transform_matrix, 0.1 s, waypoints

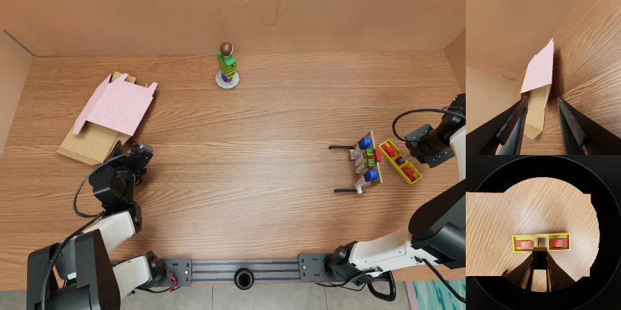R 302 -505 96, 13 -26 -96, -89 -45 0, 20. L 342 337 96, 93 17 -32, -14 -64 -75, 46. Camera 55 32 784, 35 -1 -94, -3 -100 0
right matrix: 0.434 -0.891 0.130 0.302 -0.851 -0.453 -0.264 -0.505 0.294 0.004 -0.956 0.096; gripper: 0.020
left matrix: 0.336 -0.142 0.931 0.342 -0.745 -0.644 0.171 0.337 0.576 -0.751 -0.323 0.096; gripper: 0.046

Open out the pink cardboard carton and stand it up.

right matrix: 0.428 -0.894 0.132 0.302 -0.852 -0.448 -0.271 -0.504 0.301 0.003 -0.954 0.096; gripper: 0.012
left matrix: 0.331 -0.208 0.921 0.334 -0.762 -0.634 0.131 0.345 0.556 -0.745 -0.368 0.074
